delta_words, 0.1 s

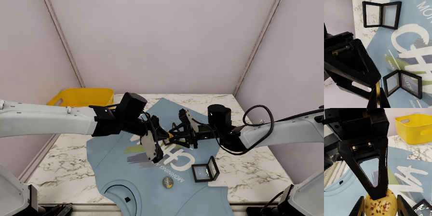R 46 411 321, -98 21 2, 5 15 99, 42. L 21 408 316, 82 57 12, -56 82 -9, 3. Camera 561, 1 64 77, 100 -1 0

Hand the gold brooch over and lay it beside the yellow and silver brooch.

R close 3 L right 0 tipaway 0 close 3
